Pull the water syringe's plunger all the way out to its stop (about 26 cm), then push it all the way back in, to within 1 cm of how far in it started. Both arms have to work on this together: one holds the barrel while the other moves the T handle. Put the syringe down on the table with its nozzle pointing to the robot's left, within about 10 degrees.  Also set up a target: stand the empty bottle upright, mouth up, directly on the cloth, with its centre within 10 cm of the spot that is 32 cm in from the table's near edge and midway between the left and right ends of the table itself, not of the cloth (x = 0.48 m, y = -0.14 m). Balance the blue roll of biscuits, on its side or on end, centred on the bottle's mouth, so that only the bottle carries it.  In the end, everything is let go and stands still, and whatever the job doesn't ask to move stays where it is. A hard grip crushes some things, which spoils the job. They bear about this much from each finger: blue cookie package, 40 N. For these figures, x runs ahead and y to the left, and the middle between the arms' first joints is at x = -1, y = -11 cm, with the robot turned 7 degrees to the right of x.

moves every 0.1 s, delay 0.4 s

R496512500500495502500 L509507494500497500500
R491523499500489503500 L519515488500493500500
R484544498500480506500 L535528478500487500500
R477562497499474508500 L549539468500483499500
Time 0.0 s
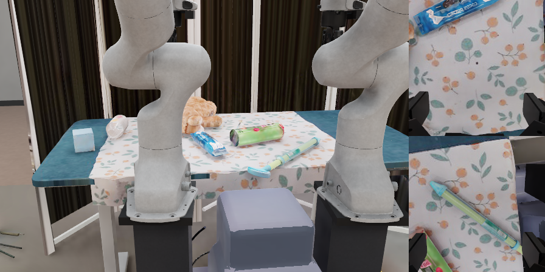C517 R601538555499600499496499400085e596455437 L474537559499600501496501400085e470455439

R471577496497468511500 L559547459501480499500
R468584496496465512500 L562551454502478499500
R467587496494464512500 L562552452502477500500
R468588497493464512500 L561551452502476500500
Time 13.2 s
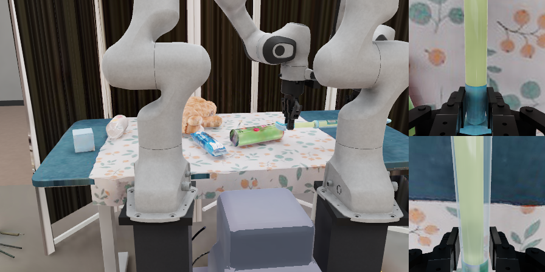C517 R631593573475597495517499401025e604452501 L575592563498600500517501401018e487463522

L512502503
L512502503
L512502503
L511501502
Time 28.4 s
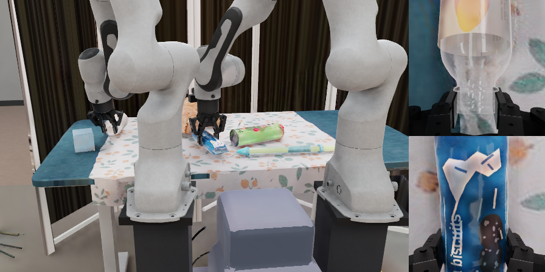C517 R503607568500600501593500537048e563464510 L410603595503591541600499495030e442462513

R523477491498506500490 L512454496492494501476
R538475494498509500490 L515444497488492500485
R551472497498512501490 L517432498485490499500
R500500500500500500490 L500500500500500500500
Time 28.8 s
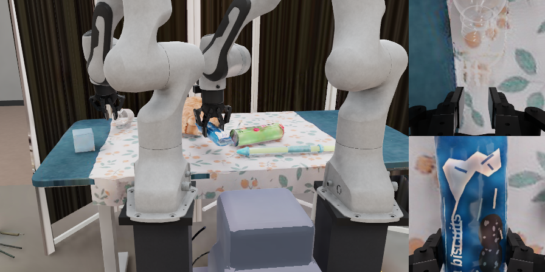C517 R508598565500600501594499534048e569458504 L413589596501594534600499499019e455454505

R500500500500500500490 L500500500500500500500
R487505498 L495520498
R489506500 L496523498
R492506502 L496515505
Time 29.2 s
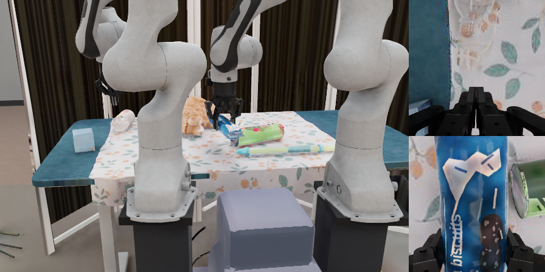C517 R519592564501600501596499527048e576453498 L418573593499598521600499507001e463449495

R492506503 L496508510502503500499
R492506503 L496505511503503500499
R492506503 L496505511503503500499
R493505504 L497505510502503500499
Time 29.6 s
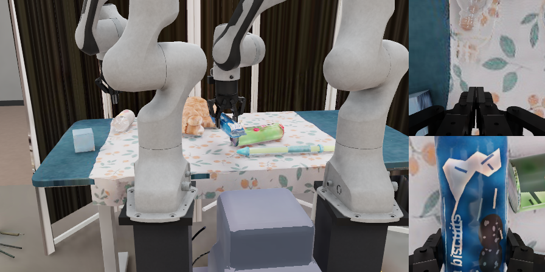C517 R519591563501600502596499528048e577452497 L418574591499598520600499509001e464449493

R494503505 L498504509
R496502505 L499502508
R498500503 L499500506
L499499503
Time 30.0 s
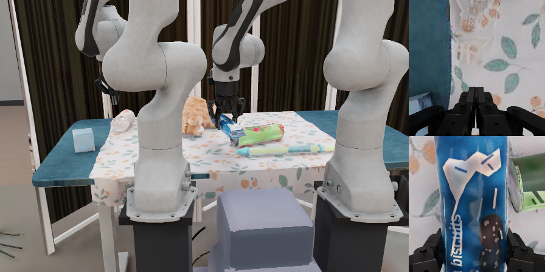C517 R519592563501600501596499528048e577453497 L418575591498598521600500508001e464449493

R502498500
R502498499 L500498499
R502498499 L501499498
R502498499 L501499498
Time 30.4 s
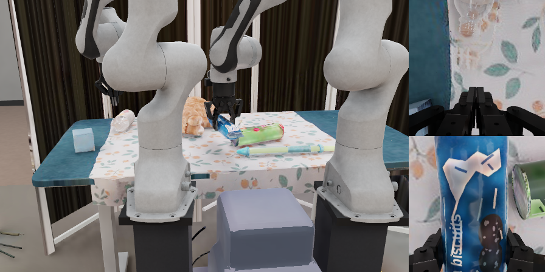C517 R517593564501600501596499529048e575454499 L417576593499598522600500506001e462449496

R511489500500503500490 L499504507502501500540
R520480500500505500490 L497510516504502500540
R538469501500509500490 L493520532508504501540
R554459499500513500490 L490530545511506501540
R572457496499516500490 L489538555512507501540
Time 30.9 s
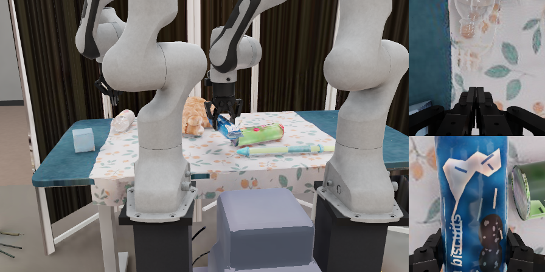C517 R517593565501600501596499528048e576454499 L417576594499598522600499506002e462450496

R584458494499518501490 L488542559513508501534
R587463491499518501490 L487538554511506500523
R585468490499518501490 L486532547510505500511
R571473489499515501490 L488519532506503499500
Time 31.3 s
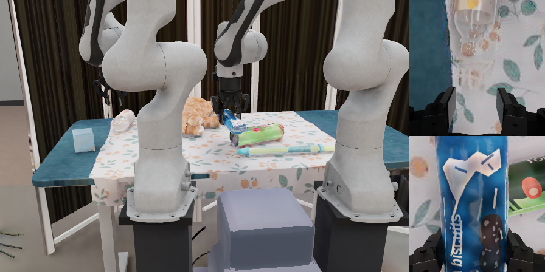C517 R525588568502600502598498520048e580452495 L415579601500595531600500502044e459452502

R558476489499512501490 L491507520504501499500
R537483489500506501490 L495499511
R521489489 L498494506
R510494489 L500494503
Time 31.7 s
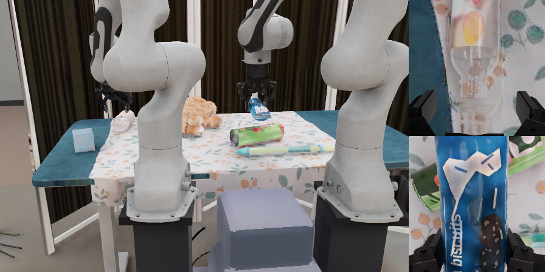C517 R546579570502600502600498503048e591448485 L414590614501592540600501495073e451459515

R506497489 L500495502
R506498490 L499496501
R505497492 L499497500
R504496494 L499497499
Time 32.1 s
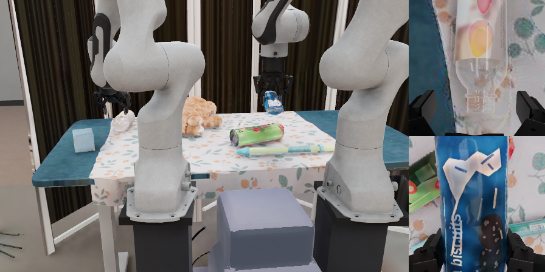C517 R559574570501600502600500491048e597447477 L412593618502591542600500494073e447463518

R503496497
R502498499
hold
hold
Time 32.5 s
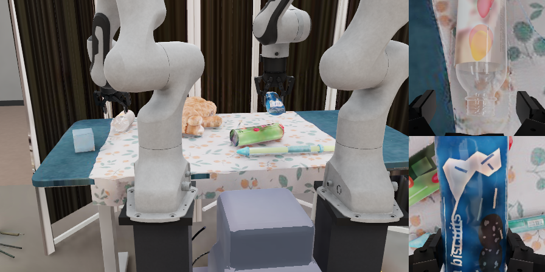C517 R560574568501600501600499492048e597447476 L411592619503590543600500494073e446463518

R500502502
R499502502
R499502502
R499502502
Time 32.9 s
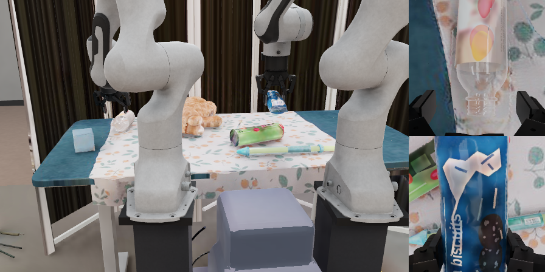C517 R561573567501600502600499493048e598446473 L411592619503590543600500494073e446463517

R499502502 L501501499
R499502502 L501501498
R499502502 L501501498
R499502502 L501501498
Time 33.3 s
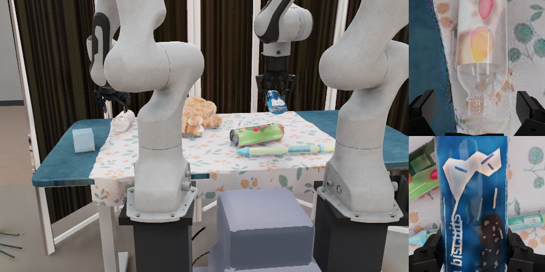C517 R561573567501600502600499493048e598446473 L411591619502590543600500494073e446462517

R499502502 L501501499
R499502502
R499501502
R499501502
R499501502
R499500503
R499499503
R499499502
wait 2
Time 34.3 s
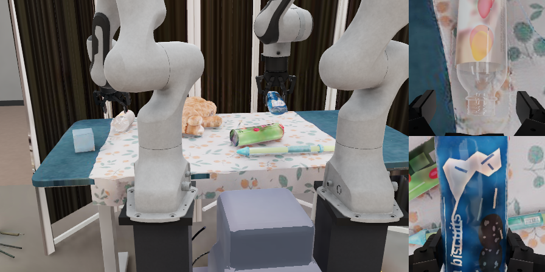C517 R561573566501600501600499493048e598446474 L411591619503590543600500494073e446462517

hold
hold
hold
L502510496
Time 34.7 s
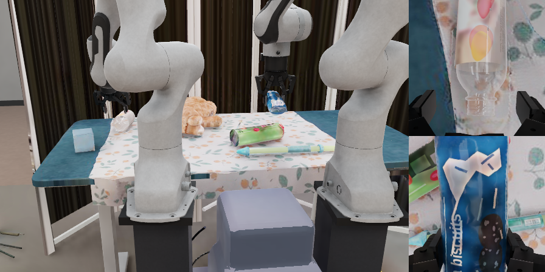C517 R561573567501600501600499493048e598446474 L412592619503590543600500494073e446462517

L505520494
L504529496
L501533502
L498534507
L495532510
L493527512
L492522514
L493518513
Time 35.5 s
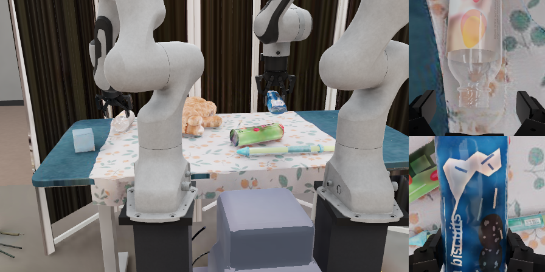C517 R561573567501600501600499493048e598446474 L414597616502591542600500494073e446464519

L495516510
L496515508
L497514506
L497513506
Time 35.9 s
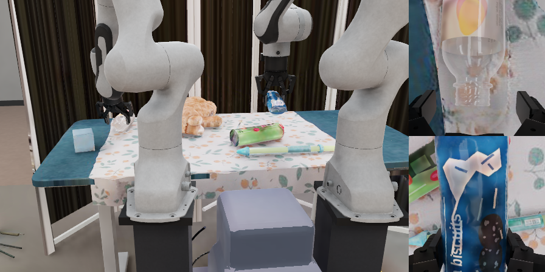C517 R561573567501600501600499493048e598446474 L414602616502591541600500494073e443467521

L497511506
L497509507
L496507507
L496506507
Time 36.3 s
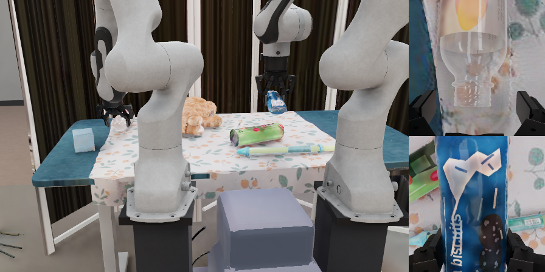C517 R561573567501600501600499493048e598446474 L414605616502591541600500494073e441468522

L496506507
L497506507
L497506507
L498504506
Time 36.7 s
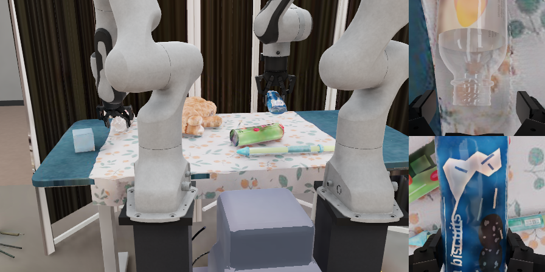C517 R561573567501600501600499493048e598446474 L414606615503591541600500494073e440469523

L499502504
L500499502
L501498500
L501497499
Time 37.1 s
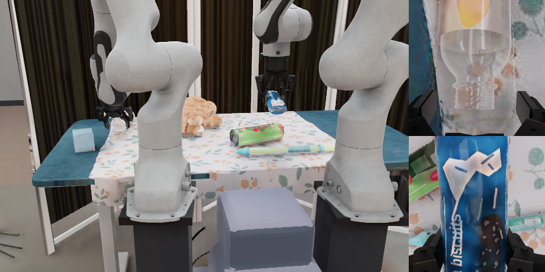C517 R561573567501600501600499493048e598446474 L413608616502591542600500494073e438471523

L501498498
L500498498
L500498498
L500498498
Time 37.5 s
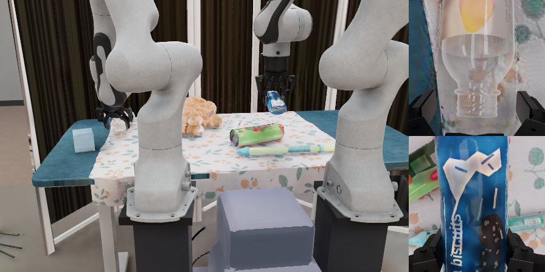C517 R561573567501600501600499493048e598446474 L413608618503590543600500494073e437472524

L500498498
L500498498
L500498498
L500498498
L500498498
L501498498
L501499498
L501499497
L501500497
L501500497
L501500498
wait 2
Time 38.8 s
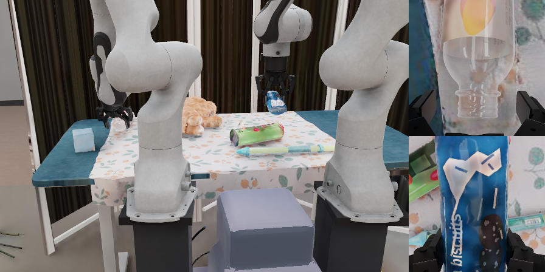C517 R561573567501600501600499493048e598446474 L412608618502590543600500494073e437472524

hold
hold
hold
hold
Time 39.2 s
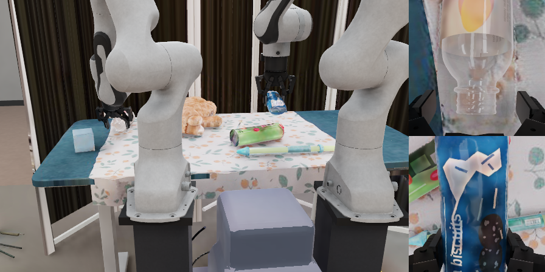C517 R561573567501600501600499493048e598446474 L413608617502590543600500494073e437471523

L501500499499500500493
L500500497499500500493
L500500497499500500460
L501500498500500500460
L501500499500500500460
L501500499500500500460
L501500500500500500466
L501500500500500500469
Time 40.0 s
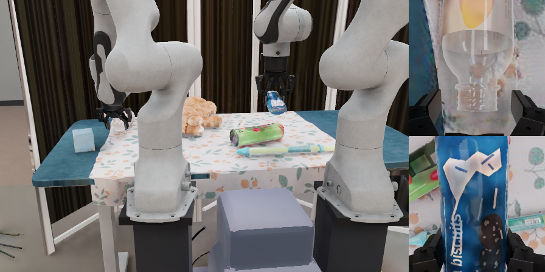C517 R561573567501600501600499493048e598446474 L412608616503591542600500494057e438471523

L501500500500500500470
L501500500500500500470
hold
hold
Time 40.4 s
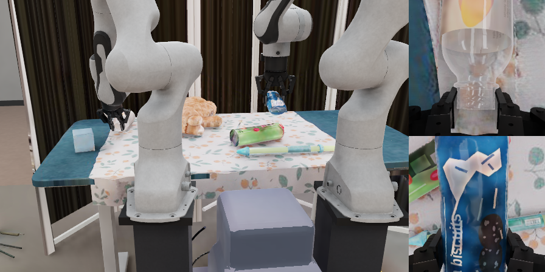C517 R561573567501600501600499493048e598446474 L412608616502591542600500494030e438471523

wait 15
L499490500
L499479500
L502459500498498500490
L505443498495497500490
L511425496489494500490
L517413495485491500490
L522406492481489500490
L524405491479487499490
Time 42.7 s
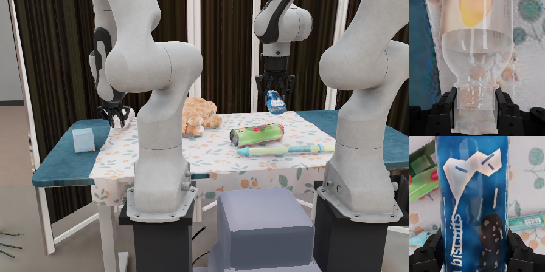C517 R561573567501600501600499493048e598446474 L413603617502591542600500495030e442468521

L527413492478486499490
L527421496477486499490
L538438499477486498490
L549452502477487497490
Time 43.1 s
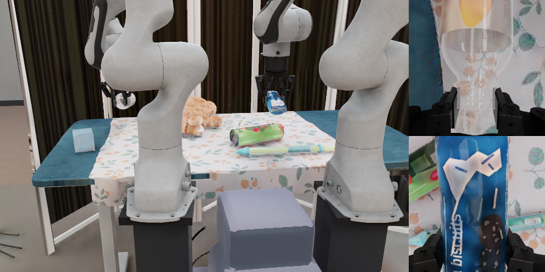C517 R561573567501600501600499493048e598446474 L418579616500596527600499503030e458457512

L563467504477487497490
L573476504477487496490
L578481506477488496490
L579484508477488495490
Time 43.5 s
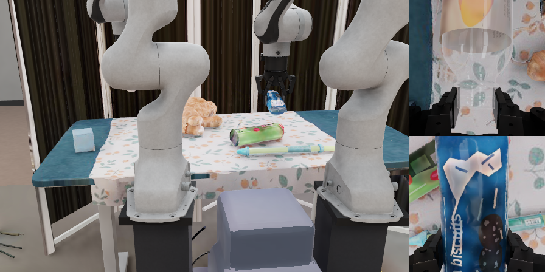C517 R561573567501600501600499493048e598446474 L428556612501600507599498516030e464451502

L581485510477487492490
L584484511478486490490
L585483512478486488490
L586482512478486487490
